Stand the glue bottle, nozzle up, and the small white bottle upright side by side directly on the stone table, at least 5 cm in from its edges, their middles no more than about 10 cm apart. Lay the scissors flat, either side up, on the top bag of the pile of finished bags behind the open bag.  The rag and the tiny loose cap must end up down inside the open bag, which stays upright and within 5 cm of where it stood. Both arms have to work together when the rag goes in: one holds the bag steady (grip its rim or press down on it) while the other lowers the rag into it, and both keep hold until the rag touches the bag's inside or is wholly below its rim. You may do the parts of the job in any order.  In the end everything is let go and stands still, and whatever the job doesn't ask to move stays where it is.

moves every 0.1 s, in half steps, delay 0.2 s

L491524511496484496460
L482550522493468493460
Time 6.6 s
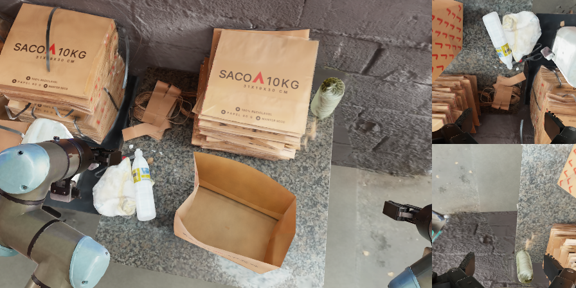C566 R612710303508589545402499519087 L433708337509587548402500518088

L468588537487444489460
L463604544485434486468
L457618550484424482483
L457618550484424482493
L457620550484424484500
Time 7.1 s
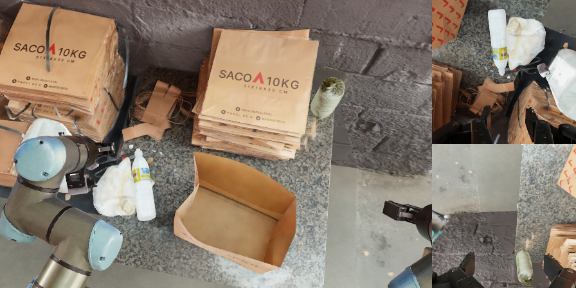C566 R612710303508589545402499519087 L427726345499591542403509477040

L459618550484424484500
L459620550484424484500
L459618548484424482500
L459620548484424482500
L459618548484424482500
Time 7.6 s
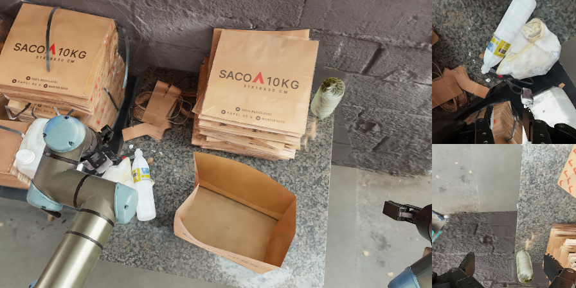C566 R612710303508589545402499519087 L417753356491596526435514425040

L459618550484424482500
L461616550484424482500
L461614550484426484500
L463612548484426484500
L470590539487442487500
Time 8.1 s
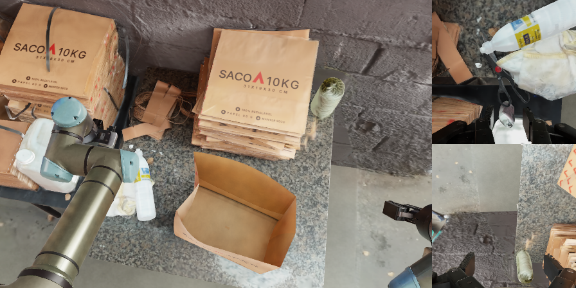C566 R612710303508589545402499519087 L408780367494600508491507401040

L477570530489454489500
L488534517494478495500
L495516508498490498500
hold
hold
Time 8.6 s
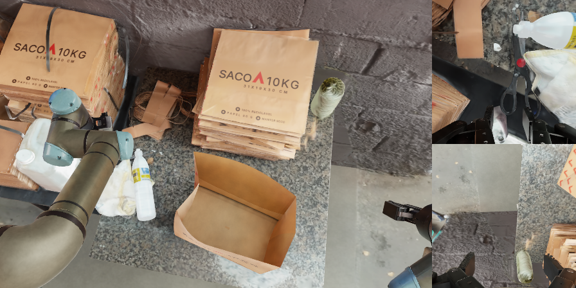C566 R612710303508589545402499519087 L403793373500600500522500402040

hold
hold
L498526498497500508500
L496552498496498516500
L492574495494498521500
L492572495496498520500
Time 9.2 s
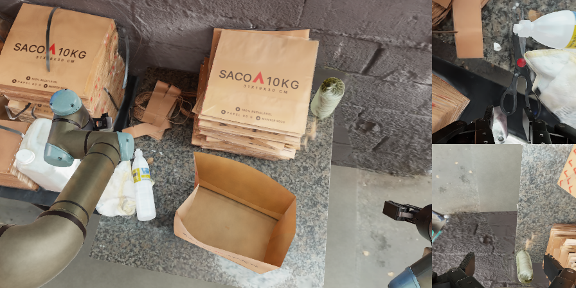C566 R612710303508589545402499519087 L403797373496600499522500402040

L494560497497500514500
L496546498497500508500
L494538499
L494536497
L494538497
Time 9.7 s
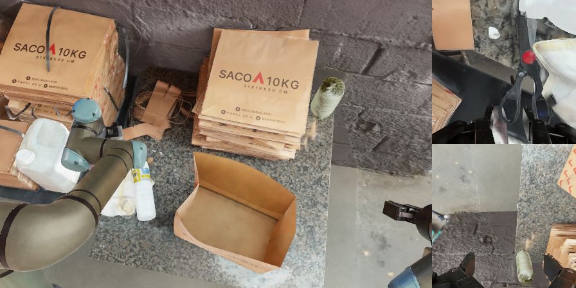C566 R612710303508589545402499519087 L402809372486599496523500403040

L494536497
L494524497
L496510500
L498500498500500500461
L498498500500500500461
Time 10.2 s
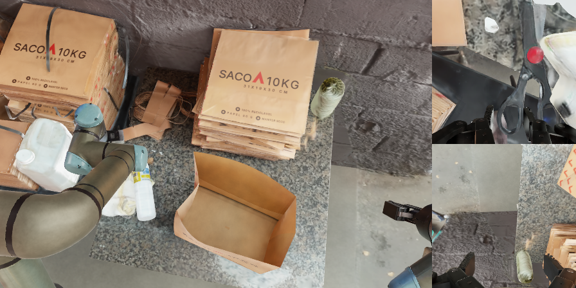C566 R612710303508589545402499519087 L401815372486599496523499403040

L500498500500500500462
L500498500500498500469
L500498500500498500469
L500498500500500500469
hold
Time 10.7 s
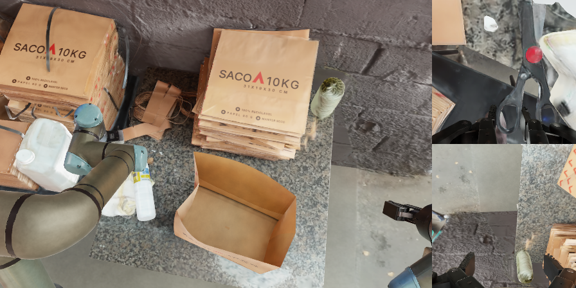C566 R612710303508589545402499519087 L401815372486599496523499403032

hold
hold
hold
hold
hold
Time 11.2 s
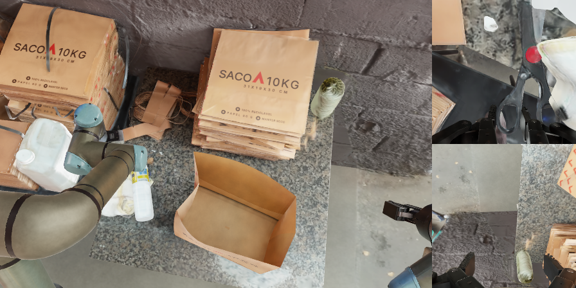C566 R612710303508589545402499519087 L401815372486599496523499403032

hold
L482486498499500514490
L464472496497500530490
L445460492496500538490
L441458492496500536490
L443450490495500526490
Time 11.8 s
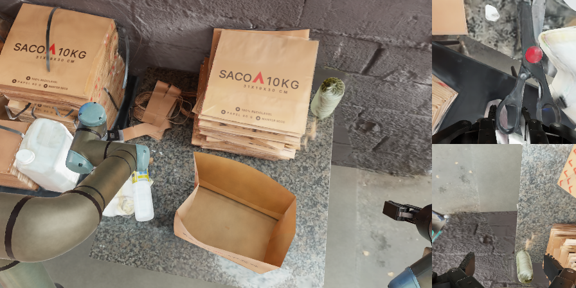C566 R612710303508589545402499519087 L395811371473596495523501403032

L449440491496500522490
L473408491499500510490
L495382491
L521362496500504500490
L532364497500508500490
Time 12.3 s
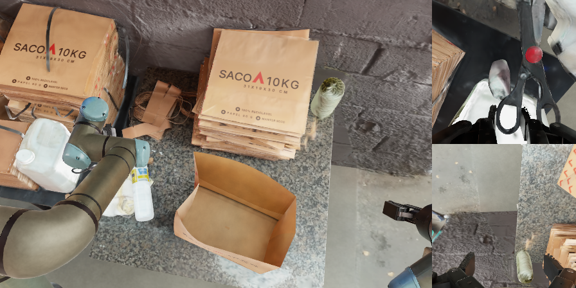C566 R612710303508589545402499519087 L387794369460591493523503403032

L556370504500518498490
L574372508502526496490
L599382514501538494490
L607388517503542494490
L615394518503544494490
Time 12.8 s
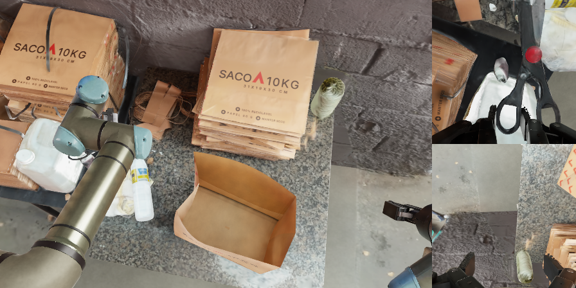C566 R612710303508589545402499519087 L400764370461592500508503400032

L613392518503544494490
L617396518500544496490
L619398520500542496490
L628412527502536496490
L631424534502532496490
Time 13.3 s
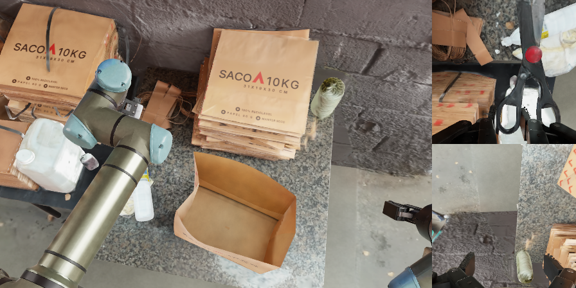C566 R612710303508589545402499519087 L426740375467593514474505404032

L640450543500524496490
L644466549498518498490
L647486555498508500490
L647496557
L647504559
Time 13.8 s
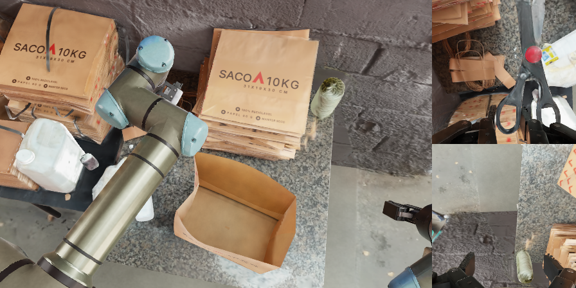C566 R612710303508589545402499519087 L457727384473594520457507410032

L645506559
L645508559
L645508559
L647508559
L647508559
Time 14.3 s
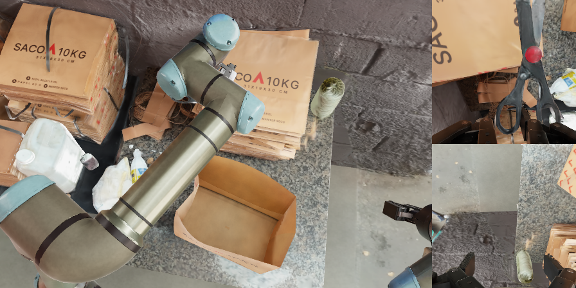C566 R612710303508589545402499519087 L490728398472594520457506410032

L627512551
L610520546
L570534527
L543542516
L514550505
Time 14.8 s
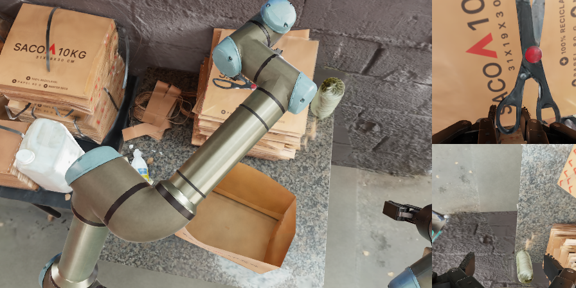C566 R612710303508589545402499519087 L518730409472594520457506410032

L508552503
L502536500500500500514
L502514500500500500509
L502500500500500500509
hold
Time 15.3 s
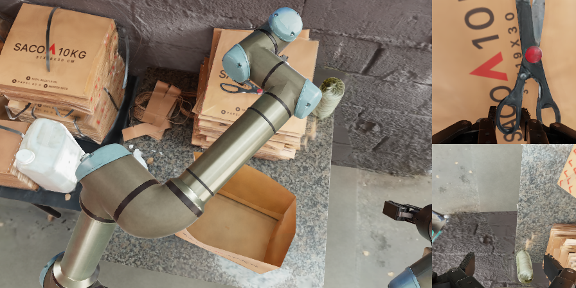C566 R612710303508589545402499519087 L519738410472594520457506410037

L500506498
L500506500
L500506500
hold
hold
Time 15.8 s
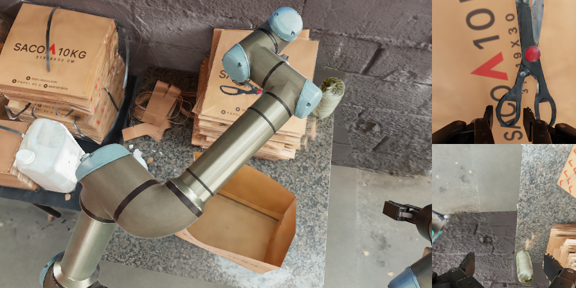C566 R612710303508589545402499519087 L520738410472594520457506410041

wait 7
L496468500
L492436501
L457430486494506497527
L425450468488512495527
L383480446483518494526
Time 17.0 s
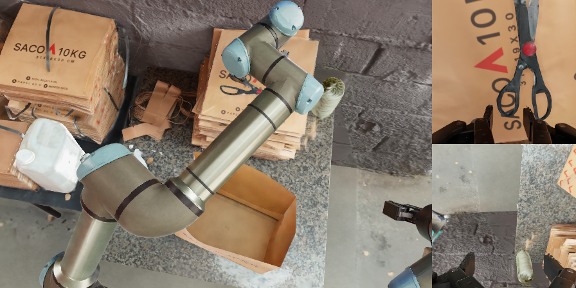C566 R612710303508589545402499519087 L518730410472594519457506410042

L370490438481522492513
L358508433477524494500
L360508433477524492500
L360510433477522494500
L360510433477524492500
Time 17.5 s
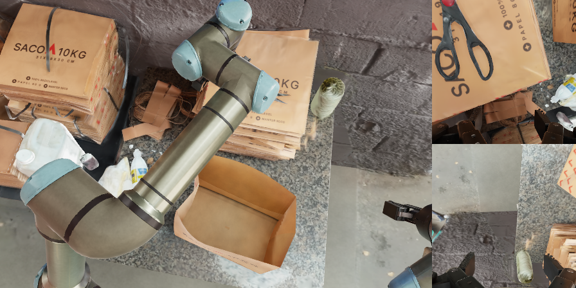C566 R612710303508589545402499519087 L489729396480598507442494419067

L366526432473528491500
L371542430469532489500
L389574430463536488500
L400592433461540488500
L426618438457542488500
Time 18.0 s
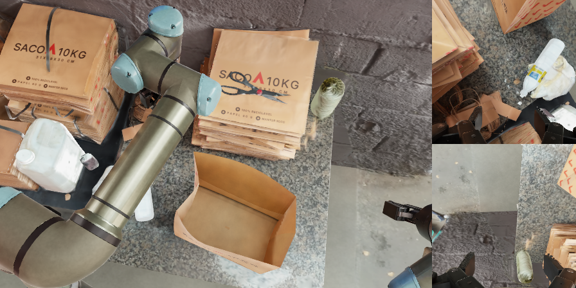C566 R612710303508589545402499519087 L459737380487598489425483436067

L440630443457544488500
L455640451459540488500
L456640455463536488500
L465636468475524491500
L470630477483516494500
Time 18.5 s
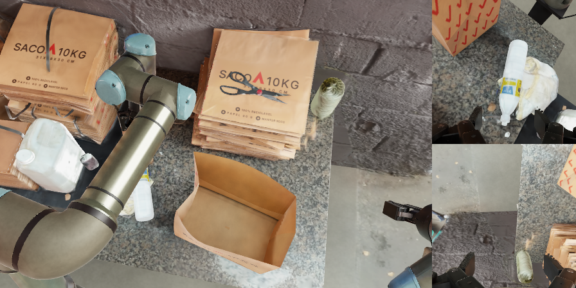C566 R612710303508589545402499519087 L446766368488592462407476471067

L479606488492508497500
L485586492494504499500
L492546497
L496520498
hold
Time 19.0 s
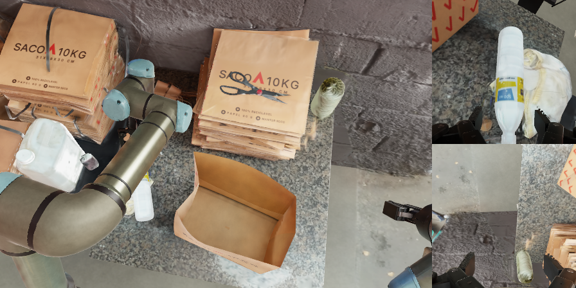C566 R612710303508589545402499519087 L441789365487588455405476480067

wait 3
L498516482489498507500
L498536462478496514500
L500554446470492519500
L500556444470492519500
L495552449481494512500
